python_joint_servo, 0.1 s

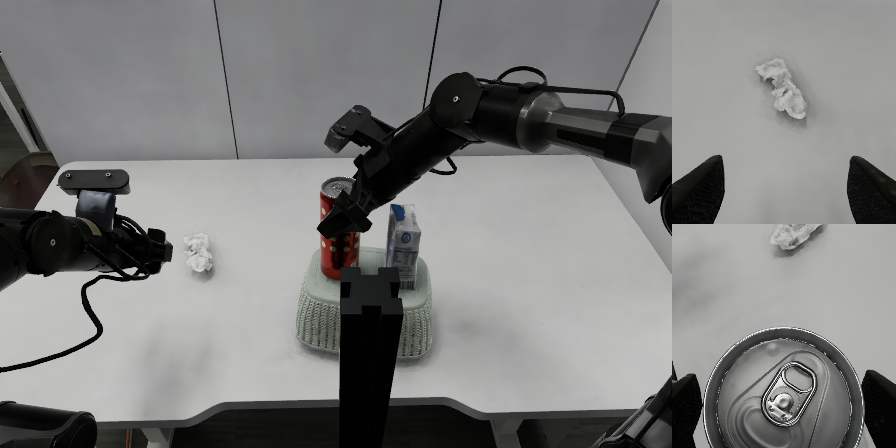R joints 35 97 -74 35 48 -52, 289 6 217, 12 62 -77, 93 -34 -13, 83. L joints -8 51 -27 -1 27 2, 247 273 183, 65 -9 -76, -14 -99 0, 65. Camera -193 8 657, 72 0 -70, 1 -100 0
right.servo_j([0.607, 1.699, -1.290, 0.610, 0.838, -0.899])
right.gripper.move(0.083)
left.servo_j([-0.136, 0.894, -0.465, -0.022, 0.465, 0.038])
left.gripper.move(0.065)

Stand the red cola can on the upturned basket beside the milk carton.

right.servo_j([0.584, 1.660, -1.294, 0.595, 0.888, -0.890])
